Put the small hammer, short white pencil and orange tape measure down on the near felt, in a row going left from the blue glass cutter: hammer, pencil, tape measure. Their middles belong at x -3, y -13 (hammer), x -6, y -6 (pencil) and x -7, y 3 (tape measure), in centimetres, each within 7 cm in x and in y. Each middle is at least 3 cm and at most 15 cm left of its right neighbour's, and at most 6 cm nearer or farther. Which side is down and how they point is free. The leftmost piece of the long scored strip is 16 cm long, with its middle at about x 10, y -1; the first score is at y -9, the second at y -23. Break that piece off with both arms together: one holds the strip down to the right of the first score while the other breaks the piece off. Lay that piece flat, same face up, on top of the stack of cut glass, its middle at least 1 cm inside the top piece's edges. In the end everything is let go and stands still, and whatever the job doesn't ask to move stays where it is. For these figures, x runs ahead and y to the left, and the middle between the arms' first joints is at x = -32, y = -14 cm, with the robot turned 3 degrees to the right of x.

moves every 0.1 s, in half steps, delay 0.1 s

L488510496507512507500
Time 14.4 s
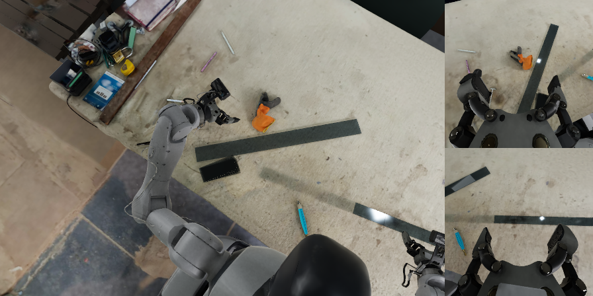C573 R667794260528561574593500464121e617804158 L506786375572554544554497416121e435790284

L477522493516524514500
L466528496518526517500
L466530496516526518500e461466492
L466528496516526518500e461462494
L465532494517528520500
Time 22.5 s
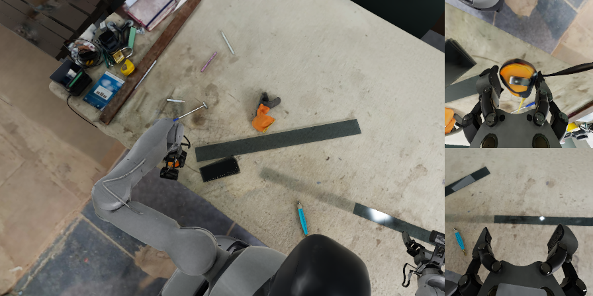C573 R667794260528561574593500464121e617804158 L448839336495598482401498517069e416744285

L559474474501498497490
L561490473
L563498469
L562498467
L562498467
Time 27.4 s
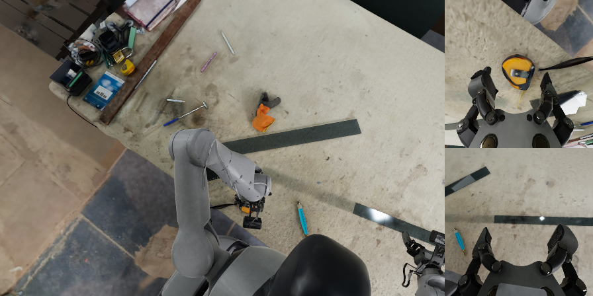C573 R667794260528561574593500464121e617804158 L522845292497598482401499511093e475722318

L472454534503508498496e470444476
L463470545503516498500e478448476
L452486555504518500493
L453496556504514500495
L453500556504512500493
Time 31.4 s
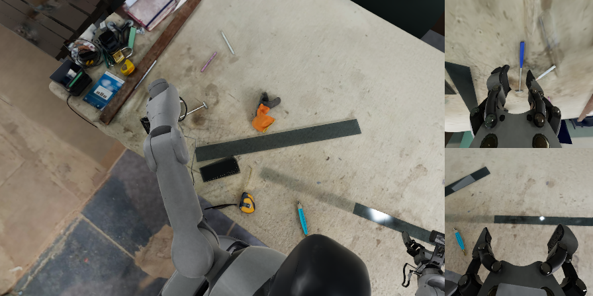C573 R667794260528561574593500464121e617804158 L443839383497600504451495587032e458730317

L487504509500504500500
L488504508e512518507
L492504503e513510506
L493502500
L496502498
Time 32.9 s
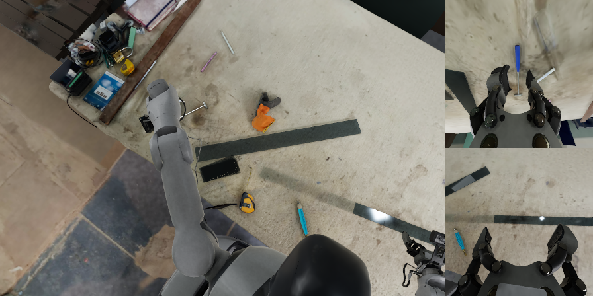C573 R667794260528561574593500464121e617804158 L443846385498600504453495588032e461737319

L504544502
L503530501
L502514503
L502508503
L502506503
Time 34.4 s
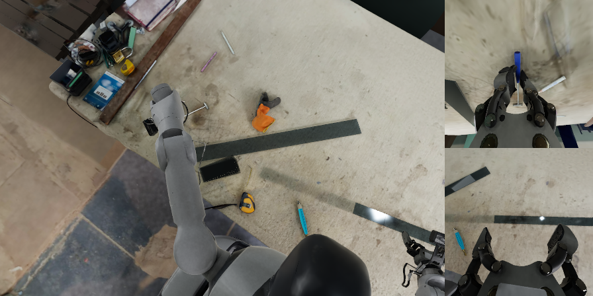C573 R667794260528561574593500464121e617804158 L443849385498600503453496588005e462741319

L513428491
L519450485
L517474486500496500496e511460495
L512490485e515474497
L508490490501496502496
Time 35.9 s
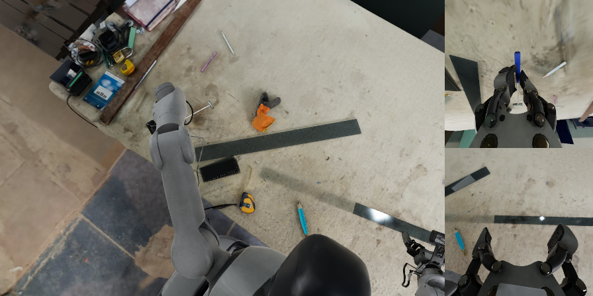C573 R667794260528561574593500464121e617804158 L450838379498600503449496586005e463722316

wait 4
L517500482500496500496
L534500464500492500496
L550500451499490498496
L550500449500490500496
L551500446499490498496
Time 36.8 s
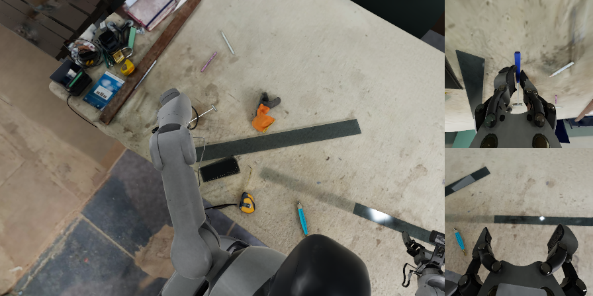C573 R667794260528561574593500464121e617804158 L457838371497600504443495582005e465716314

L551498446499490498496
L549498447499490498496
L551500446497490499496
L551500446497490499496
L554500447499490498496
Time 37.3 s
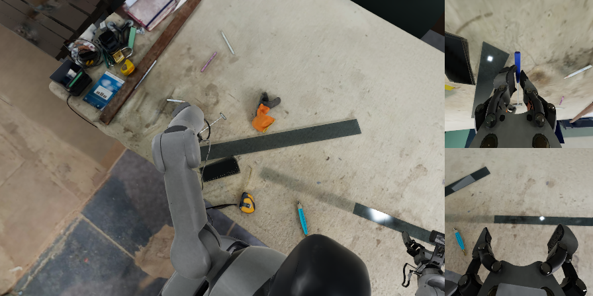C573 R667794260528561574593500464121e617804158 L469839358496600503435495576005e468709311

L554500447499490498496
L554500447499492498496
L555500448499492498496
L555500448499490498496
L556500447499490498496
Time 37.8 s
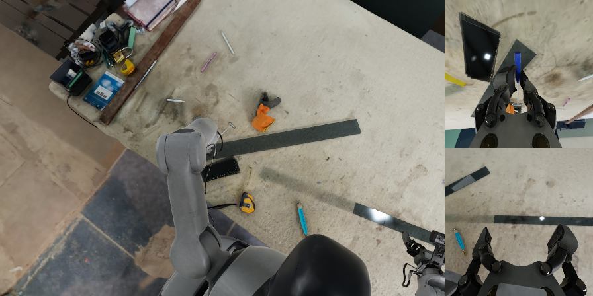C573 R667794260528561574593500464121e617804158 L481839345496600503428495569005e472704309

L555500445499492498496
L555500445499492498496
L555500445499490498496
L554500447499490498496
L554500447499490498496
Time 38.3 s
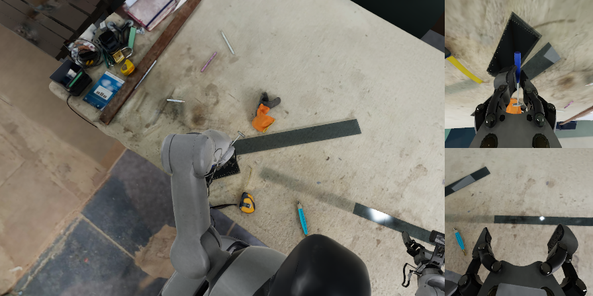C573 R667794260528561574593500464121e617804158 L493839332496600502421495561005e476701308

L555500445500490500496
L554502447499492498496
L551504443499492498496
L551504443499490498496
L551502443497492499496
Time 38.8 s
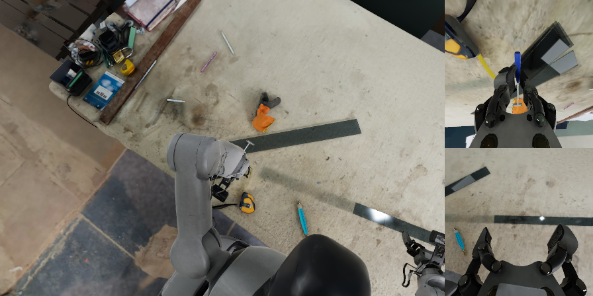C573 R667794260528561574593500464121e617804158 L506839319496600503415495553005e480701307

L551502443497492499496
L553504442499492498496
L550504442497492499496
L550502442497492499496
L553502442499490498496
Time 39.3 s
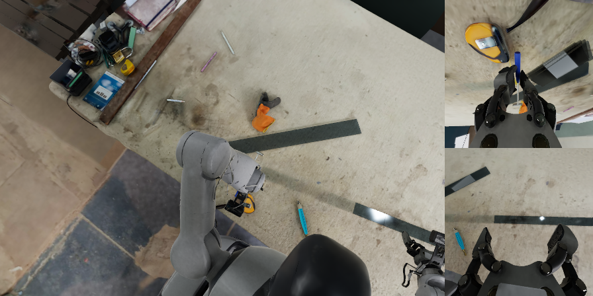C573 R667794260528561574593500464121e617804158 L518839307496600502411495545005e486704309

L549504443499492498496e524524511
L549504443497492499496e528524510
L552502440497490499496
L553502445497492499496
L551502446497492499496
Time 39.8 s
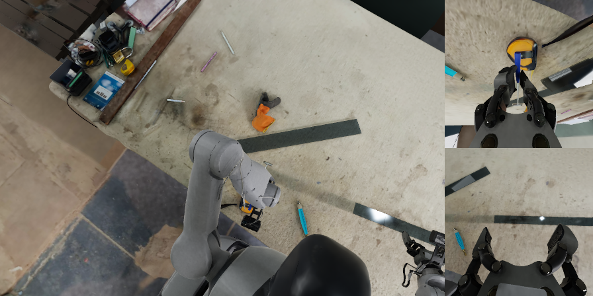C573 R667794260528561574593500464121e617804158 L530839293496600501407495536005e495708310

L551502446500490500496
L550502444500490500496
L550502444499492498496
L550502444499492498496
L551502443499490498496
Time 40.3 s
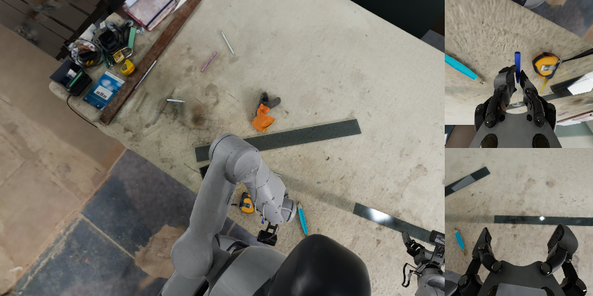C573 R667794260528561574593500464121e617804158 L541839281495600502404495527005e507711307

L553504445497490499496
L553502445497490499496
L553504445499490498496
L551504443499490498496
L544518450500492500496e546534482
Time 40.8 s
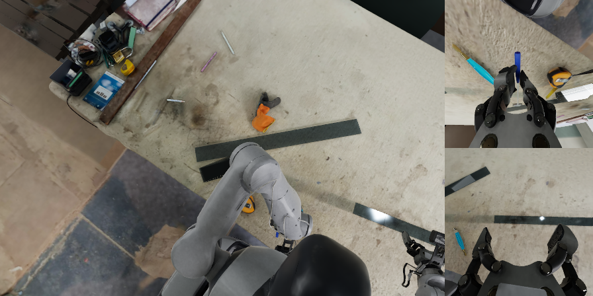C573 R667794260528561574593500464121e617804158 L554840268495600501402495517005e519715302

L536528460500494500496e539540487
L524526468
L513526482
L506528491
L500528496
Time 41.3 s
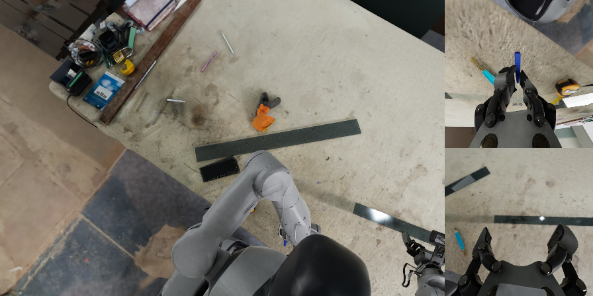C573 R667794260528561574593500464121e617804158 L559846262495600501401495515005e526722298

L501522497
L501518497
L501512497
L500512496
L501514497
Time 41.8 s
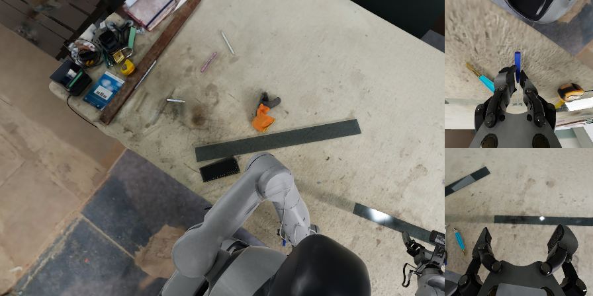C573 R667794260528561574593500464121e617804158 L559850262495600501401495514005e528725298

L501516497
L501514497
L500508496499498498520
L501504497499498498520
L498502497498500501515
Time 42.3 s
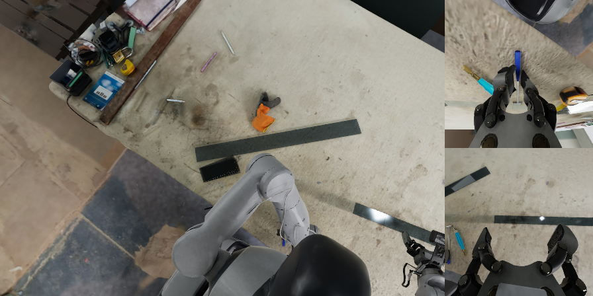C573 R667794260528561574593500464121e617804158 L559852262496600501401496514021e529727298

hold
hold
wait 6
L500476500
L500450500
L496434512
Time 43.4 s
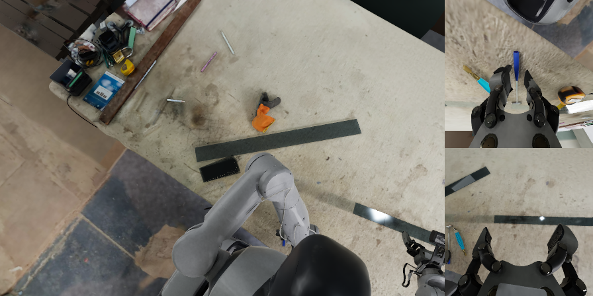C573 R667794260528561574593500464121e617804158 L559848261495600500401495514023e526724299

L490432521
L476450537504492500500
L466468548508486497500
L458486558509484499500
L454494558507486500500
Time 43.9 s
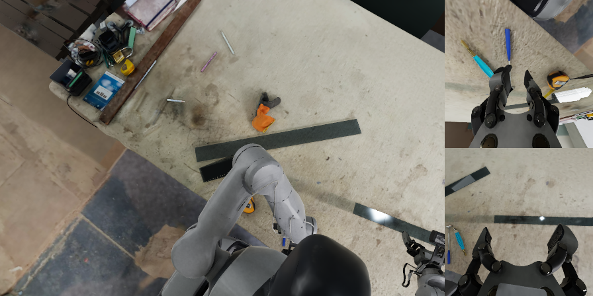C573 R667794260528561574593500464121e617804158 L552838271496600503400496506023e517714303

L455498560507486500500e452494529
L455500560507486500500e449496528
L456500557504486500500
L454500558506488498500
L457498559507486500500
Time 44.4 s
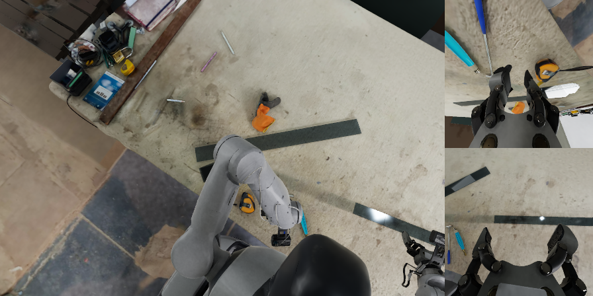C573 R667794260528561574593500464121e617804158 L542838286496600508400497494023e505712308

L454498558507486500500
L455498560507486500500
L454498558507486500500
L455498560506486498500
L455498560506486498500
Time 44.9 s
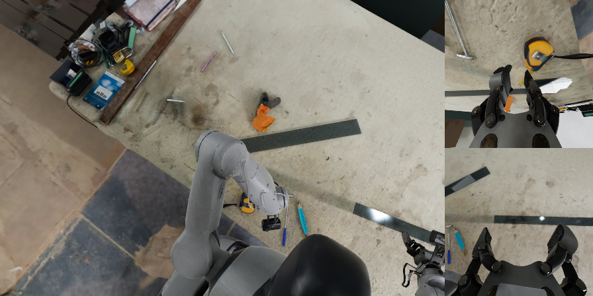C573 R667794260528561574593500464121e617804158 L530838300495599513402498482023e493710311

L456500557507486500500
L456500557507486500500e446502508
L455498560506486498500e441504507
L457498559506486498500
L457498559506486501500
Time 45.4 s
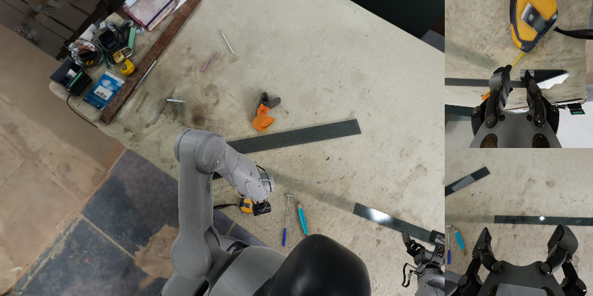C573 R667794260528561574593500464121e617804158 L519838315494598518404500471023e480710313

L455498560506486501500
L458498560507486500500
L457498559506486498500
L455498560506486498500e451506498
L455498560507486500500
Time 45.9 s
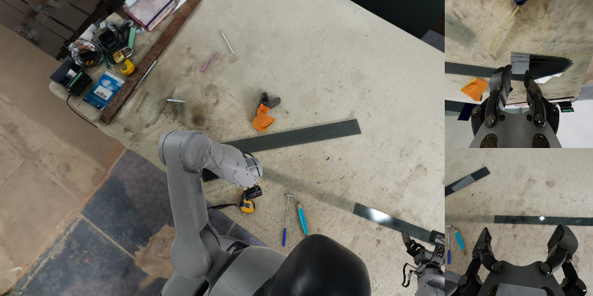C573 R667794260528561574593500464121e617804158 L508839329492597522408501460023e470711313

L457498559507486500500
L458496560507486500500
L458496560506486498500
L458498560506486498500e463510495
L455498560507486500500
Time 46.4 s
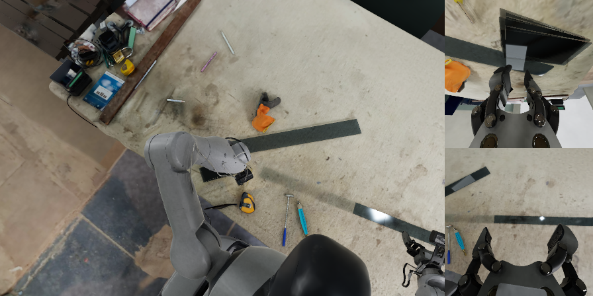C573 R667794260528561574593500464121e617804158 L497839344489596526414504449023e462712312

L457498559507486500500
L457498559507486500500
L457498559506486498500
L457498559506486498505
L455498560507486500505
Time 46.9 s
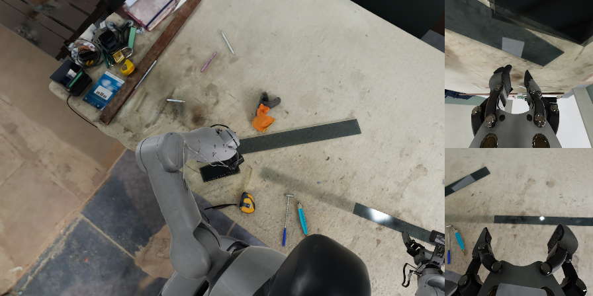C573 R667794260528561574593500464121e617804158 L487839358487595529421508440025e456715312

L454498558507488500500
L453500556507488500500e481518500
L454500558507486500500
L457502556506486498500
L460500556504486500500
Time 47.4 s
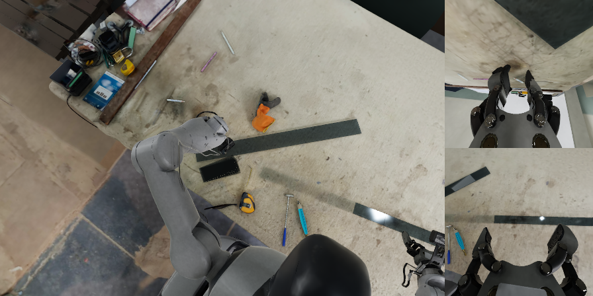C573 R667794260528561574593500464121e617804158 L475838373484593534428512432028e453719312

L458500558504486500500
L458498558506486498500
L456500557507486500500
L457500559507486500500
L458500558506488498500
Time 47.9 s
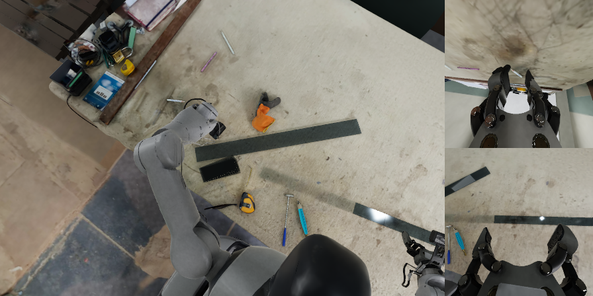C573 R667794260528561574593500464121e617804158 L464839387480591536437516424028e454723314

L478500536504492500500
L481500529504494500500
L481500534504492500500
L474498538504492500500
L490500521
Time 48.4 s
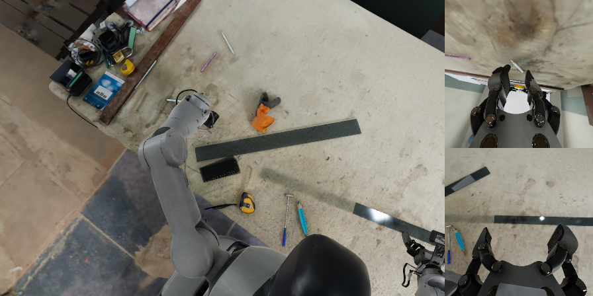C573 R667794260528561574593500464121e617804158 L457839396478590538443519420028e456727316

L491500515501496502500
L492500517502496499500
L490498518
L491498515502496499500
L493500514
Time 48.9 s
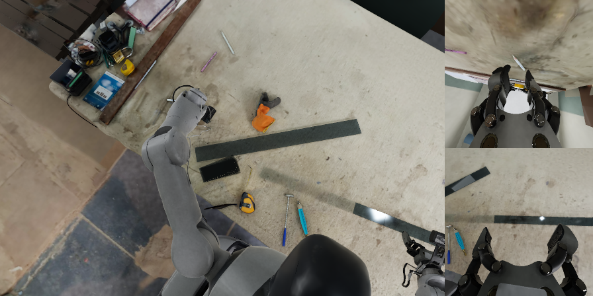C573 R667794260528561574593500464121e617804158 L454838400477589538446520419028e458730317

L496500512501498502500
L496500512503498501500
L496500512
L498500508
hold
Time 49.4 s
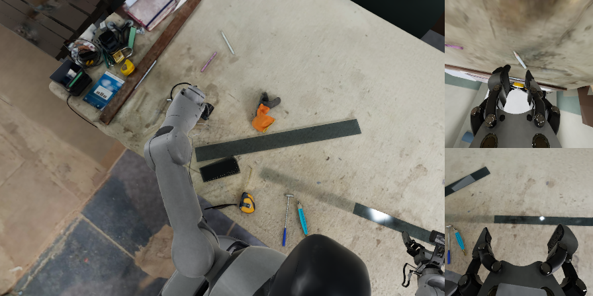C573 R667794260528561574593500464121e617804158 L452839403475589539447521418028e458731317

L506498501
L506498501
L506498501
L506498501
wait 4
L489520509
L479540516
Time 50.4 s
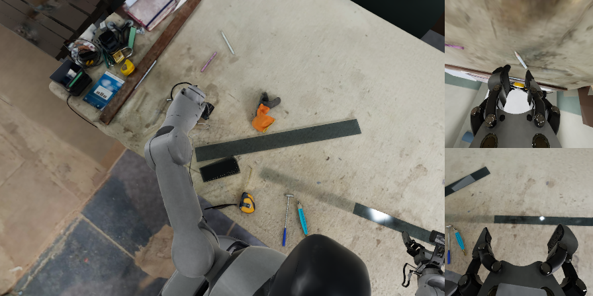C573 R667794260528561574593500464121e617804158 L452839404477589539447522418028e460734318

L470556517
L470560519
L478550517
L481540512
L491524508
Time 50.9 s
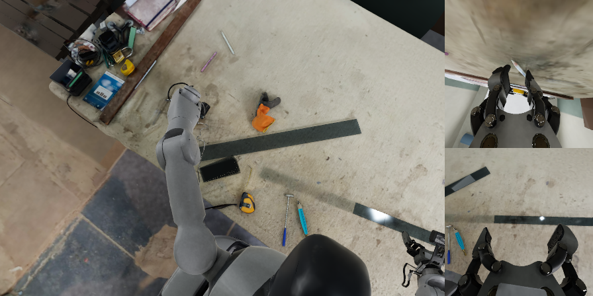C573 R667794260528561574593500464121e617804158 L447851409476589539447522418028e464745320

L493514504
L496508500
L496508500
L496508500500500500479e514510500
L496506500500500500479e516508502
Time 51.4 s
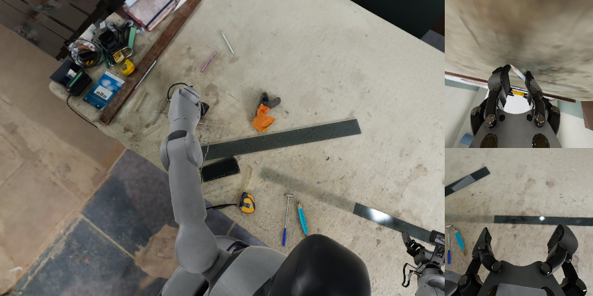C573 R667794260528561574593500464121e617804158 L447853410477589539447523418020e467750320

L492506498498500504481
L493506500498500501493
L494504499
L493504497
L493480497
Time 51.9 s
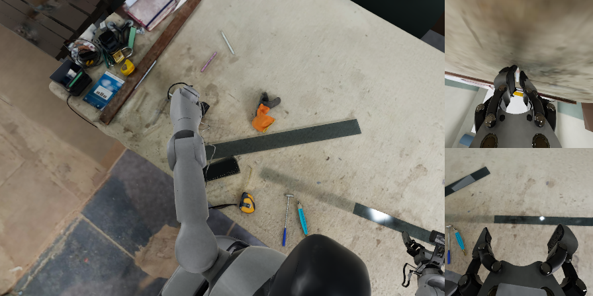C573 R667794260528561574593500464121e617804158 L447853410477589539447522418004e469748320

L493454497
L501432497
L508428490
L513452482
L511474484
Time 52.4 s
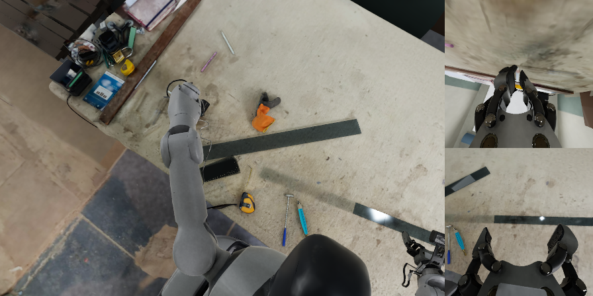C573 R667794260528561574593500464121e617804158 L448841408476589539447521418004e467737320

L509490485
L507490488500498500496
L505492490
L504492488
L502492489
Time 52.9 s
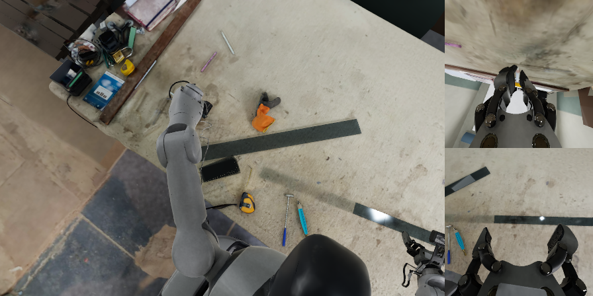C573 R667794260528561574593500464121e617804158 L451839404476589538447521418004e466731319

L503492491
L500496496
hold
L494498499
L496498500
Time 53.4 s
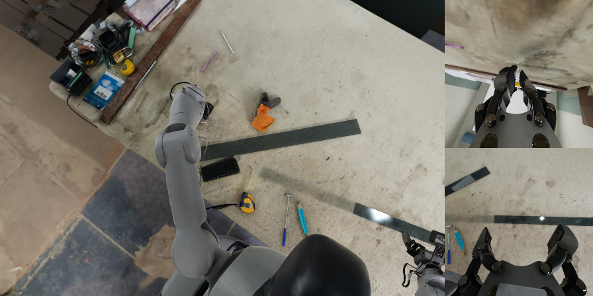C573 R667794260528561574593500464121e617804158 L452838403476589538447521418004e466729319

L496500500
L496500500
hold
hold
hold
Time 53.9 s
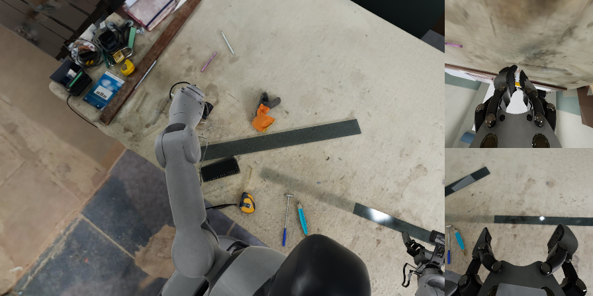C573 R667794260528561574593500464121e617804158 L451838403476589538447521418004e466728318

hold
L516500480500498500496
L530500462
L545500448500498500496
L548498445500496500496
L551500443
L550498444499498498496
